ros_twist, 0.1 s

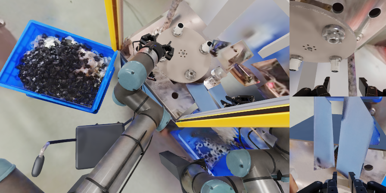R 356 -509 810, 56 8 -83, -43 88 -20, 25. L 665 -274 865, 61 -61 -50, 70 71 -2, 58. Camera 349 -40 1422, 17 -17 -97, -24 -96 13

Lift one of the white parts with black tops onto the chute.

right_twist: {linear: {x: 0.000, y: 0.000, z: 0.000}, angular: {x: 0.00, y: 0.00, z: 0.00}}
right_gripper: {position: 0.025}
left_twist: {linear: {x: 0.102, y: -0.122, z: -0.075}, angular: {x: 0.00, y: -0.02, z: -0.05}}
left_gripper: {position: 0.057}
